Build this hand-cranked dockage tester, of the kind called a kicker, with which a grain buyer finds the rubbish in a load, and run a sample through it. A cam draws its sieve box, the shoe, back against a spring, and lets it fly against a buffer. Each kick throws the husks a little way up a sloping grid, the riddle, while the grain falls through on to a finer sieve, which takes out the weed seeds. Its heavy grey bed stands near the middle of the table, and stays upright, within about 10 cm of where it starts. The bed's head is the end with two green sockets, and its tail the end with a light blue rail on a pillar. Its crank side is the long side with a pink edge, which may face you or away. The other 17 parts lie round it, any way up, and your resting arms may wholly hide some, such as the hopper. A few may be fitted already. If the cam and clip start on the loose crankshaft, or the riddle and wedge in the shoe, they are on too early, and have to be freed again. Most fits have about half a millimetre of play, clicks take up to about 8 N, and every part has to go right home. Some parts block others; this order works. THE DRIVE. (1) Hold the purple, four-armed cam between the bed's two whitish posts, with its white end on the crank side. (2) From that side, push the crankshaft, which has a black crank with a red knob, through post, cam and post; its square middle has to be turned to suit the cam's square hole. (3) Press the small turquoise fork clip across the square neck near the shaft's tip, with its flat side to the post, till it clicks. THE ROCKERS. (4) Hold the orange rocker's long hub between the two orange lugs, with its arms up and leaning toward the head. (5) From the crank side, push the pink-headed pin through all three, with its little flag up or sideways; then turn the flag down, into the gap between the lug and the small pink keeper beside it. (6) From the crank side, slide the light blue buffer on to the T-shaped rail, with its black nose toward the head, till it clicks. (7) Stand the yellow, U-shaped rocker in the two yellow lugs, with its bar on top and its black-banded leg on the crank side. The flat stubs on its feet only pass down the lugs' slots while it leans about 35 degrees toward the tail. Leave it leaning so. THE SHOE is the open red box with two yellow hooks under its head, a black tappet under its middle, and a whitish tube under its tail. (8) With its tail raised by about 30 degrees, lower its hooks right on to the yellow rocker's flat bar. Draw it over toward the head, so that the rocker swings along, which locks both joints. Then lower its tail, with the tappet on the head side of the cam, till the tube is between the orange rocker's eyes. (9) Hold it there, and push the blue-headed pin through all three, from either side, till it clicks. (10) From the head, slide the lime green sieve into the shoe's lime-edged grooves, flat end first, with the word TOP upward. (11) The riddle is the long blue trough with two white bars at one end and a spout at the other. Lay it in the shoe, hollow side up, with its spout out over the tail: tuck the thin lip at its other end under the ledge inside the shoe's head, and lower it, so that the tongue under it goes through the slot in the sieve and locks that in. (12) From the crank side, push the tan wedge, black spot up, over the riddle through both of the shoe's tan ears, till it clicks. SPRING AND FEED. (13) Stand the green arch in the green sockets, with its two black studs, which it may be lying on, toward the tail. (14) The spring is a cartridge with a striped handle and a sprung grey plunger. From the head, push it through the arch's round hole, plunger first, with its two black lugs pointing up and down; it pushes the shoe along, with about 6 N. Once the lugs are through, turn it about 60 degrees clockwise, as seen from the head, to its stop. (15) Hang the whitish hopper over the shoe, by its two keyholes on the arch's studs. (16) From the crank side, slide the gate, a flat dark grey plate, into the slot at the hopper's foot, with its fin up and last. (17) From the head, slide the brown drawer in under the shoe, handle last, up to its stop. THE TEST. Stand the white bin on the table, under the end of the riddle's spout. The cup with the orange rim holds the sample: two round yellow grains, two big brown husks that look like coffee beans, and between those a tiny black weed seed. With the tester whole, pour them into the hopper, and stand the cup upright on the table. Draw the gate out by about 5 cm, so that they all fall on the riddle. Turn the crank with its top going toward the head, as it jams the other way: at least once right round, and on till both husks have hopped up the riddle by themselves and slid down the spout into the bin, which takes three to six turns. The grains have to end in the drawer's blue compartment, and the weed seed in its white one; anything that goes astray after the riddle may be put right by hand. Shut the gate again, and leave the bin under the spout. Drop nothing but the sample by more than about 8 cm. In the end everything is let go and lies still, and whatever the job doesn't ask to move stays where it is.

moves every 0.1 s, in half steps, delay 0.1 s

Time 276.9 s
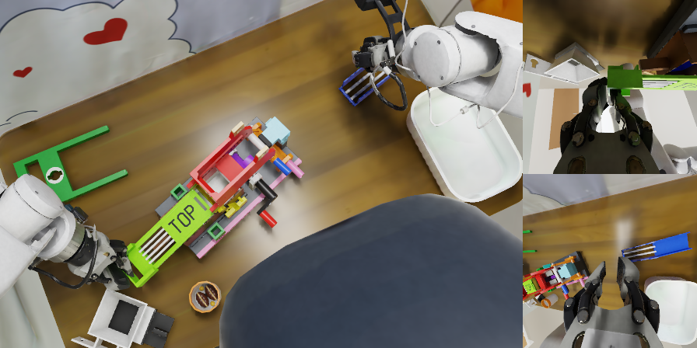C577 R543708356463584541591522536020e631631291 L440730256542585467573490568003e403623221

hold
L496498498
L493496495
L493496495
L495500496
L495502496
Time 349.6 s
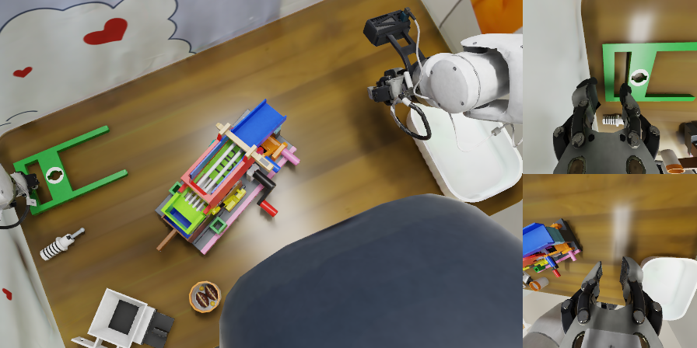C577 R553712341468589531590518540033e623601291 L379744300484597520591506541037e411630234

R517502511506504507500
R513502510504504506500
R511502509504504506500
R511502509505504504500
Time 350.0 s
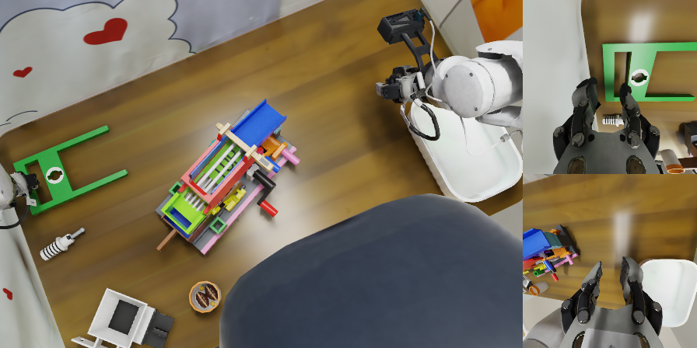C577 R556713343465587536590520538033e627604288 L379744300484597520591506541037e411630234

R513502510505504504500
R513502510505504504500
R510502508
R505500504
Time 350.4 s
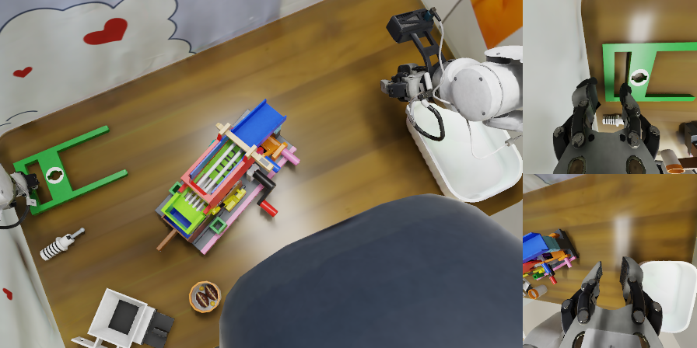C577 R558714344464585539590521537033e629605287 L379744300484597520591506541037e411630234

Re509508495
hold
hold
R499496502
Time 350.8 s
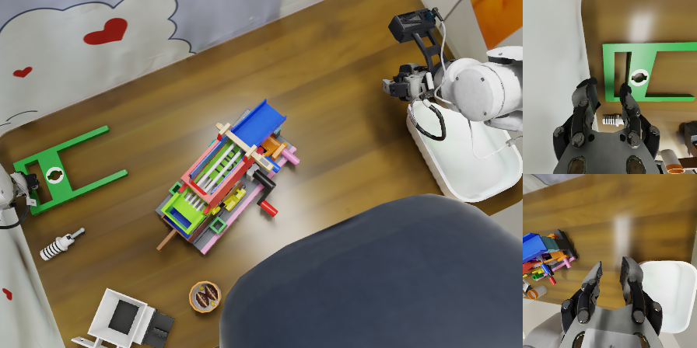C577 R559714345464584540591522536033e630606286 L379744300484597520591506541037e411630234

hold
hold
hold
hold
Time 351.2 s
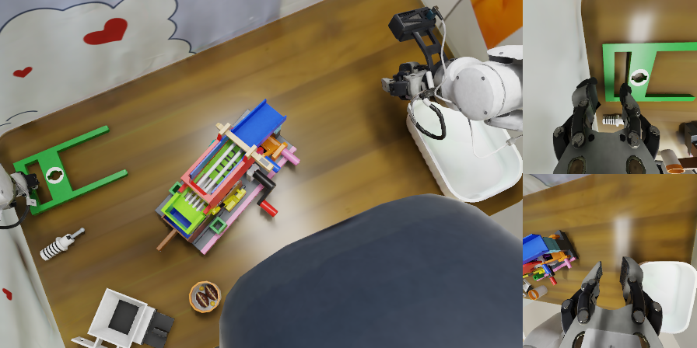C577 R559713345464584540591522536033e630606286 L379744300484597520591506541037e411630234

L498516504
L498528506501500498500
L500532504
L500518504
L502512505
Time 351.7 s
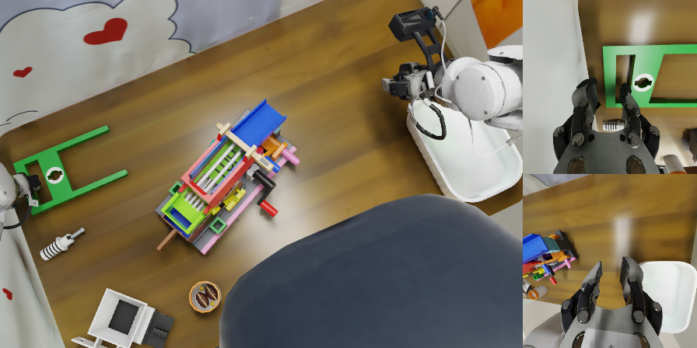C577 R559713345464584540591522536033e630606286 L378749301484597520591506541037e413635235

L501512507
L501516507
L502516505
L502514505
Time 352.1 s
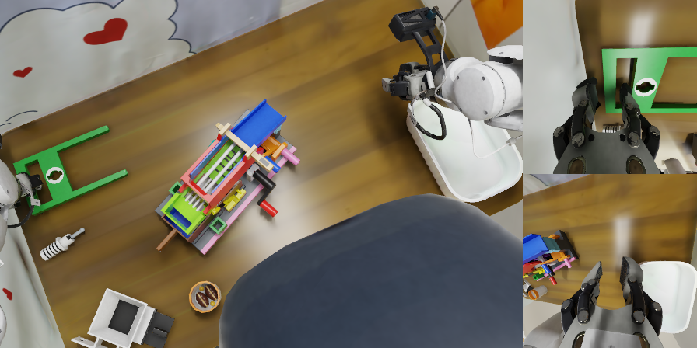C577 R559713345464584540591522536033e630606286 L378752302484597520591506541037e414638236

L500514504
L500508504
L503504503
L505500504
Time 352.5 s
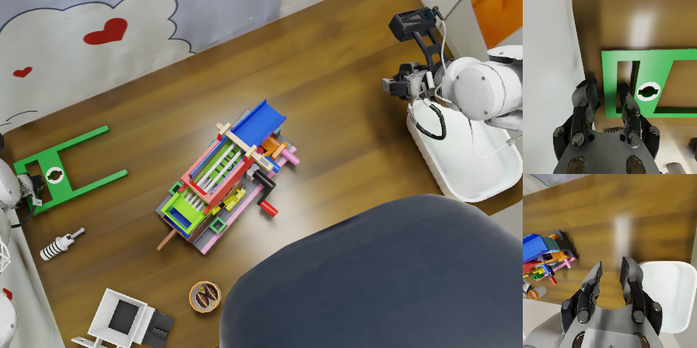C577 R559713345464584540591522536033e630606286 L377754302484597520591507541037e415641237

L505500504503500499463
L503500503503500499463
L504498502501500498477
L502498501501500498479
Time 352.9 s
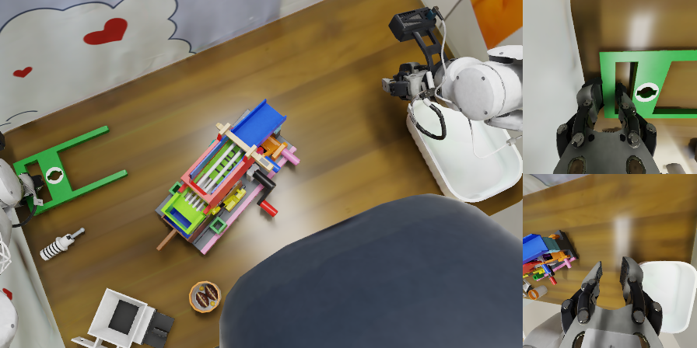C577 R559713345464584540591522536033e630606286 L378754302484597521591506541022e416641237

L501498503500500500479
L499500502500498500479
hold
hold
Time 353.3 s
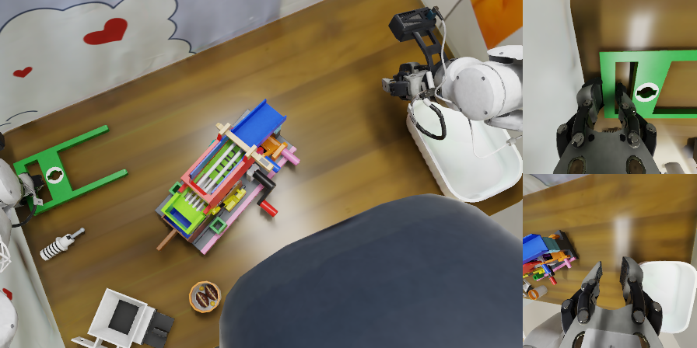C577 R559713345464584540591522536033e630606286 L378754302485597521591506541022e415641237

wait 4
Le486514477
Le476534458
Le478546450
hold
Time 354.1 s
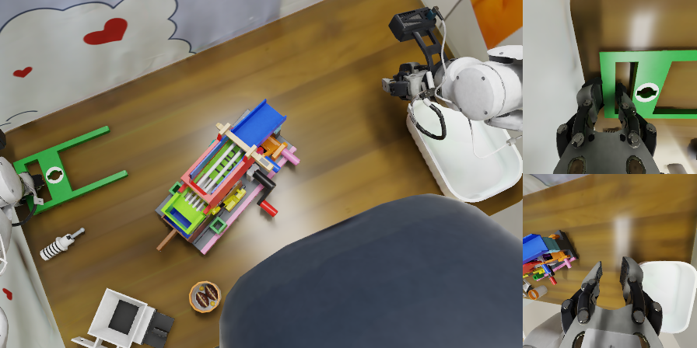C577 R559713345464584540591522536033e630606286 L378754304484596521592507539022e414645233

L492504484499494497490
L480512464493494501490
L481510468494496504490
L491506481
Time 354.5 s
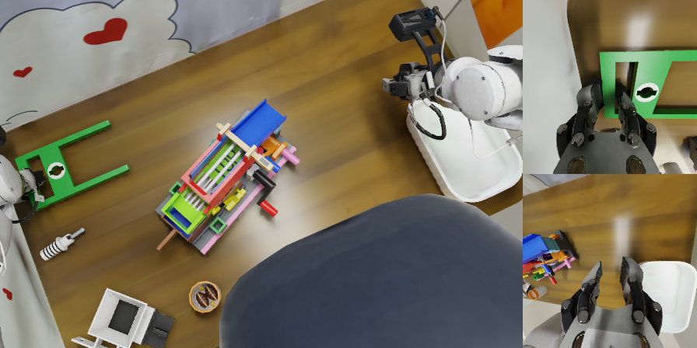C577 R559713345464584540591522536033e630606286 L379754304485596522591505541022e413647231

L496502494
L496500498
L494500498
L496500498
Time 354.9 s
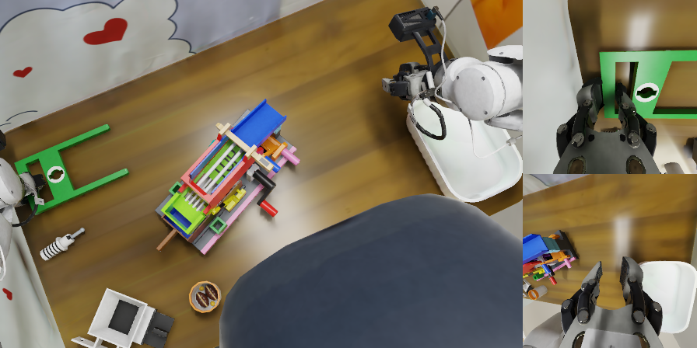C577 R559713345464584540591522536033e630606286 L378754303485596521591505541022e412648230

hold
hold
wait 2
L500480500500502500490
L502460501
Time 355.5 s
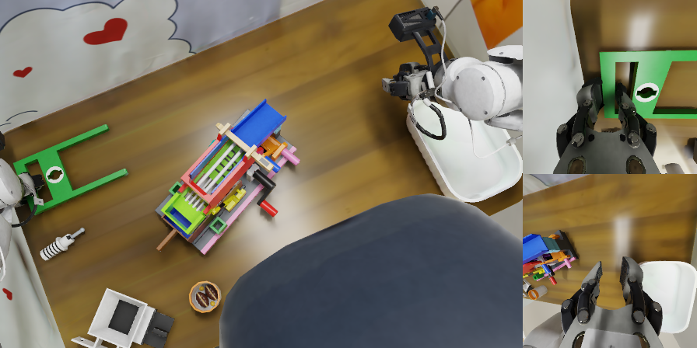C577 R559713345464584540591522536033e630606286 L378754302484596521591506541022e411647229

L506442507504512502490
L513440510508522501490
L521444511510530502490
L525448513512536503490
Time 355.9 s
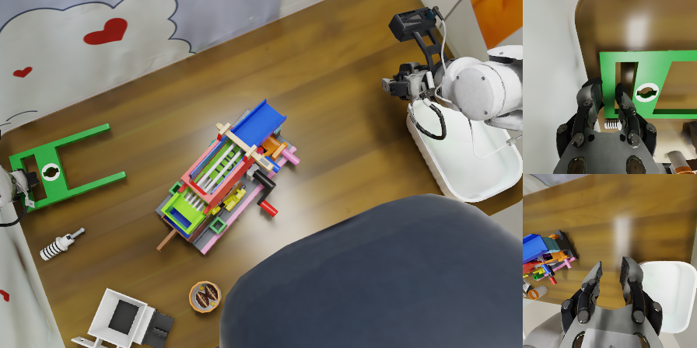C577 R559713345464584540591522536033e630606286 L379745303486596525594505534022e407641225

L529450514512536503490
L525448513512536503490
L529448514512536503490
L528448512513534505490
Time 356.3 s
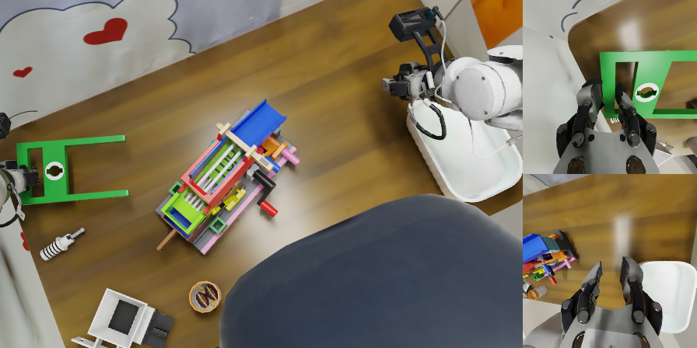C577 R559713345464584540591522536033e630606286 L385733306493593537600506505022e402633217

L532448511513536505490
L534448512514536504490
L534448512514534504490
L535448510513534505490
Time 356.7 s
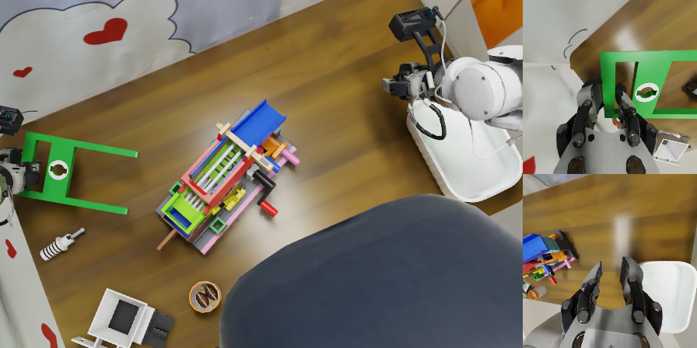C577 R559713345464584540591522536033e630606286 L391724309499589546598510483022e400628212

L539448510515534506490
L539448510516534504490
L541450506516534504490
L541450506515532506490
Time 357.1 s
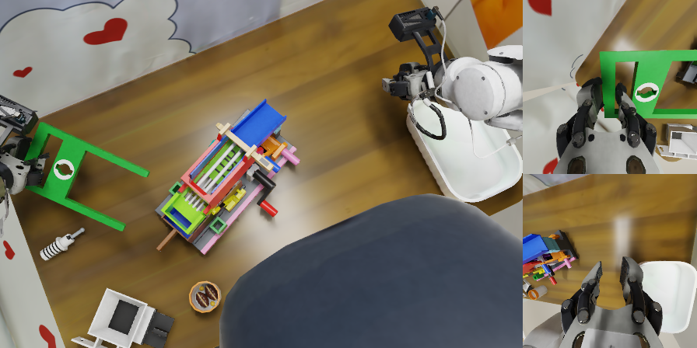C577 R559713345464584540591522536033e630606286 L399712311510583555589518457022e399624206

L545450506515534506490
L545450506517534505490
L546450504517532505490
L549450503517532505490
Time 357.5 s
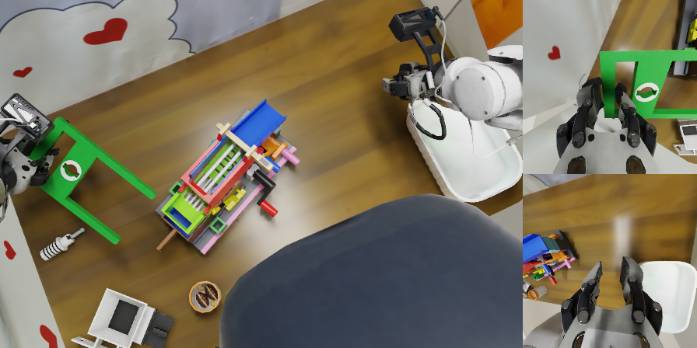C577 R559713345464584540591522536033e630606286 L408703312520577560575528439022e398622202

L551450502519534506490
L550454499519532506490
L551458497520530504490
L554458496520532504490
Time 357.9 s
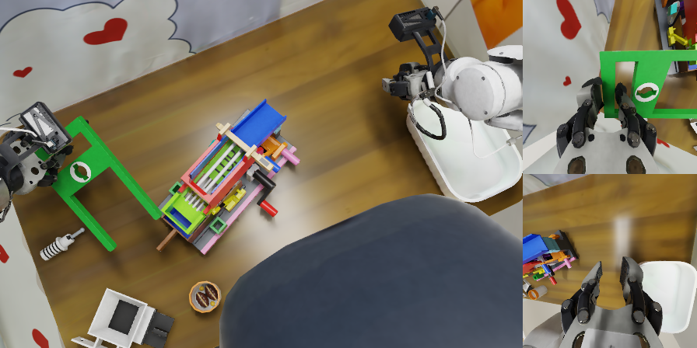C577 R559713345464584540591522536033e630606286 L417694312530571563559538429022e398620198

L553462492520532504490
L552464489522530505490
L552468485523528503490
L552470485523528503490
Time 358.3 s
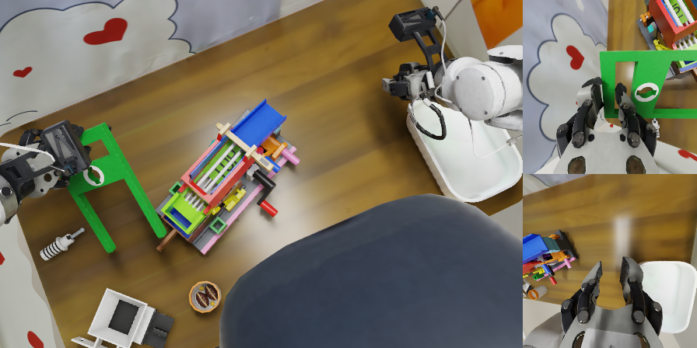C577 R559713345464584540591522536033e630606286 L429686311544561565538553424022e397620194

L551476482525528502490
L550480478527528503490
L548486474525526502490
L546488472526524500490
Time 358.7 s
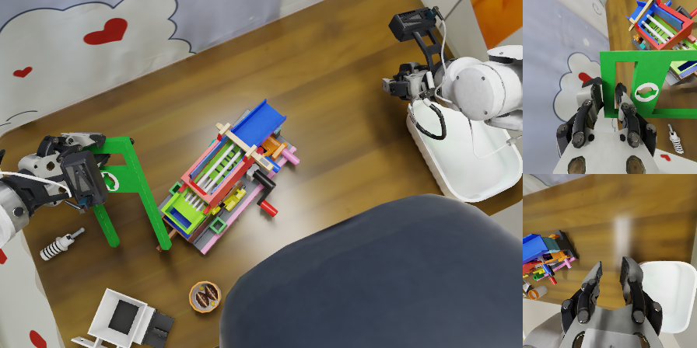C577 R559713345464584540591522536033e630606286 L439680307556550566520569431022e397622190

L544496468528522501490
L542500468528522501490
L541504465529520499490
L539506464530518500490
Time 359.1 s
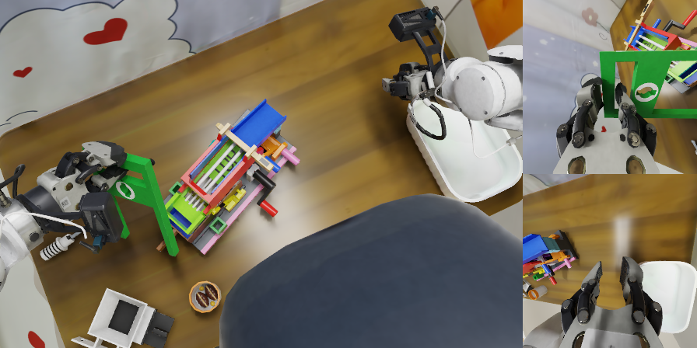C577 R559713345464584540591522536033e630606286 L447678302566538565510582443022e397623187

L538510462529518499490
L535510463529518499490
L531514463530514500490
L529516462533512499490
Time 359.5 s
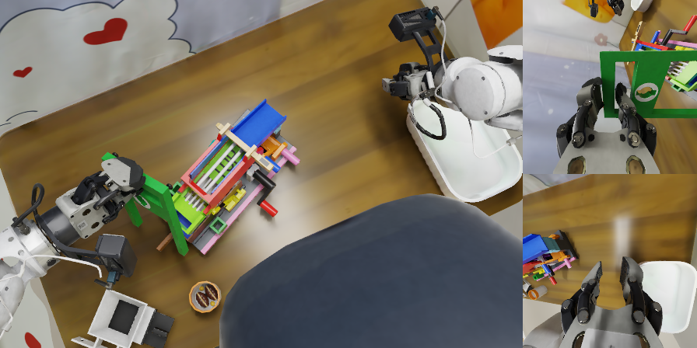C577 R559713345464584540591522536033e630606286 L455678296574522563503593464022e397626186

L528518460533512499490
L525520461530512500490
L526522474526512500490
L530522486524510499490
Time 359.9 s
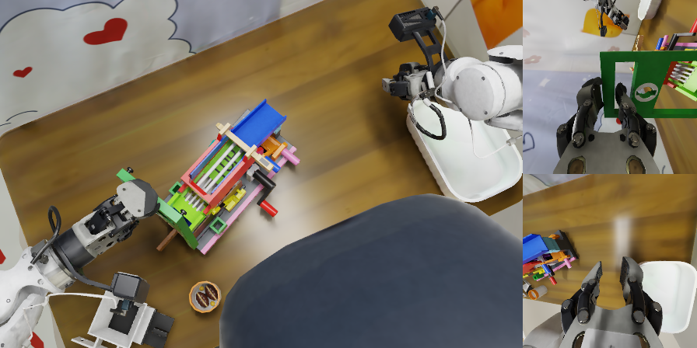C577 R559713345464584540591522536033e630606286 L461680287580504559501600492022e397629187

L529520503513506499490
L525520513
L521514517502500501490
L518510514
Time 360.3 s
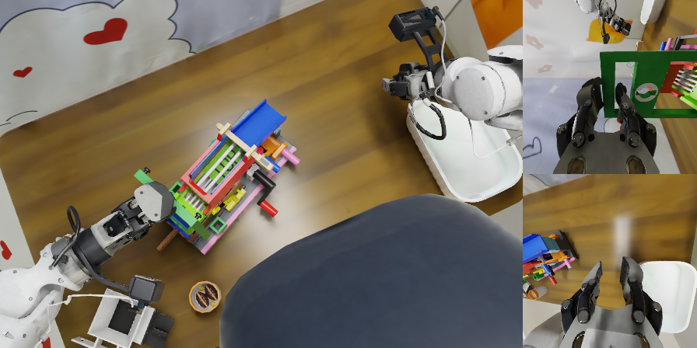C577 R559713345464584540591522536033e630606286 L466683288582499557501600501022e397632193

L510506508
L508504508
L509506510
L511506511e503518508
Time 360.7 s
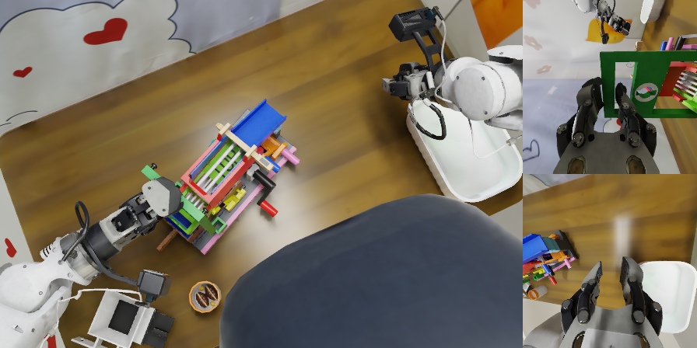C577 R559713345464584540591522536033e630606286 L469684290582499557500600501022e398634196

L508504512e502518505
L508504512
L508504508
L503502503
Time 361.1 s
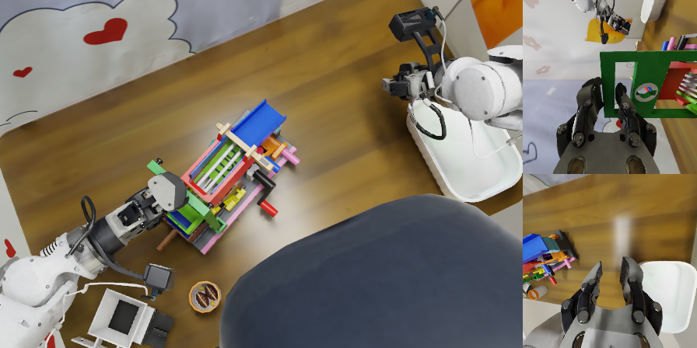C577 R559713345464584540591522536033e630606286 L470685292582499557501600502022e398636197

hold
hold
hold
hold
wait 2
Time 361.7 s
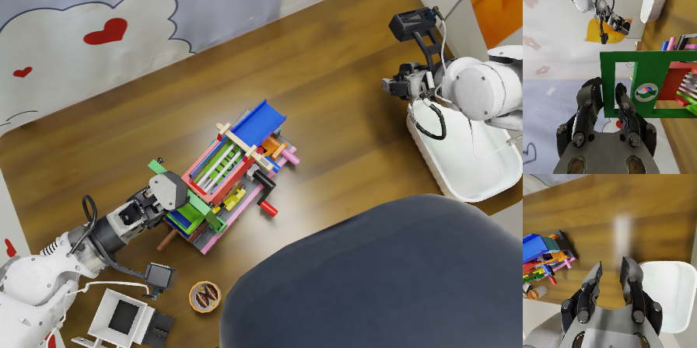C577 R559713345464584540591522536033e630606286 L470685292582499557500600501022e398636198

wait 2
L502506501501500498490
L501512503
L502510501
L500510500
L500512500
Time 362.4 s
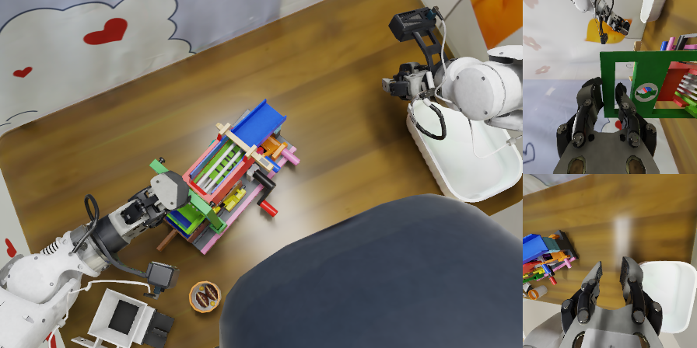C577 R559713345464584540591522536033e630606286 L471687293582498557501600502022e398637199

L500514500
L501512498
L501514498e502518494
L499520497e502522494
